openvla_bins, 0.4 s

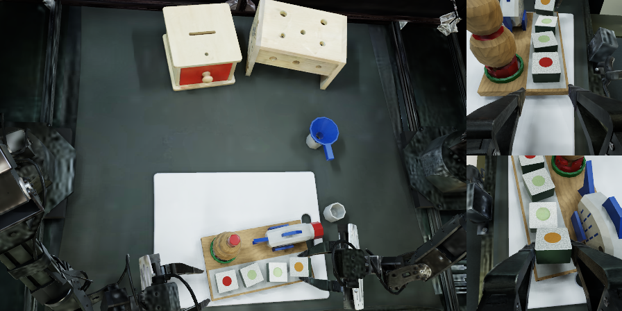R 139 219 805, -86 15 49, 0 -96 29, 36. L -61 248 775, 83 -3 55, 22 94 -28, 46. Camera 863, 17 -32 -93

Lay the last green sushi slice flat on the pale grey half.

128 128 127 128 128 128 102 128 128 128 128 128 128 186
